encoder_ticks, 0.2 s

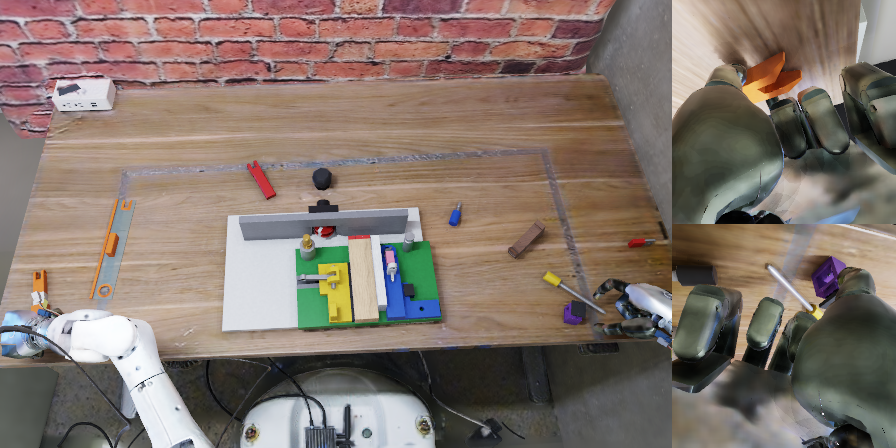R joints -93 -52 34 -73 -8 42 23, 357 -529 58, 19 68 -71, -96 27 0, 53, tips 38 -130 243, 40 -194 244, 32 -140 150, 53 -143 142, 67 -149 120. L joints 53 -7 -28 -101 78 57 -19, 420 618 10, 48 14 -86, -26 96 1, 27, tips -6 148 237, -7 189 237, 4 149 142, 22 154 132, 41 162 118. Camera 0 22 1123, 48 -2 -88, -5 -100 0
984,1457,2430,1223,1956,2528,2312,53,38,-130,243,40,-194,244,32,-140,150,53,-143,142,67,-149,120,2654,1973,1727,903,2936,2701,1828,27,-6,148,237,-7,189,237,4,149,142,22,154,132,41,162,118

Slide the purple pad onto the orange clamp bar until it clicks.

995,1459,2418,1236,1950,2533,2306,55,38,-130,243,40,-194,244,32,-140,150,53,-143,142,67,-149,120,2654,1973,1727,903,2936,2701,1828,0,-6,147,237,-7,189,237,4,149,142,22,153,132,41,162,118
